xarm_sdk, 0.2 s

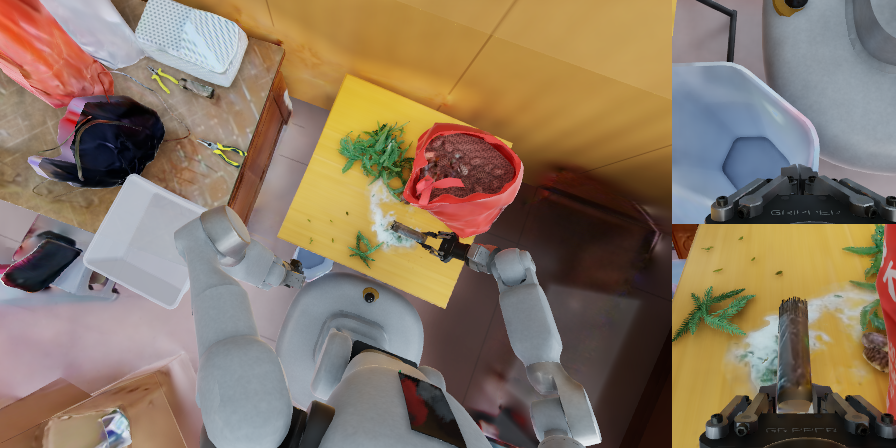R 370 -45 66, 4 71 -71, 100 -6 0, 29. L 122 269 -85, 1 -28 -96, -100 0 -1, 2. Camera 241 190 1271, 6 2 -100, 35 -93 0
right.set_servo_cartesian([370.5, -44.8, 66.3, 180.0, -45.0, 86.7])
right.set_gripper_position(238)
left.set_servo_cartesian([121.7, 268.5, -85.1, -179.4, -16.2, -90.1])
left.set_gripper_position(18)

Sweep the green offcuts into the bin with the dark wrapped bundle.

right.set_servo_cartesian([370.5, -44.6, 66.5, 180.0, -45.1, 86.7])
right.set_gripper_position(0)
left.set_servo_cartesian([125.5, 267.3, -85.2, -179.0, -16.2, -90.1])
left.set_gripper_position(0)
